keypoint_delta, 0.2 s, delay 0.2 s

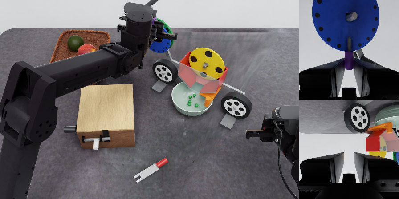R 319 578 412, -1 43 90, -100 0 -1, 18. L 18 496 706, 27 20 94, -96 0 27, 14. Camera 753, 1 78 63, 100 -1 0

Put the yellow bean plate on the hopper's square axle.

R500498500508497501499497502 L499513504513502496485502504
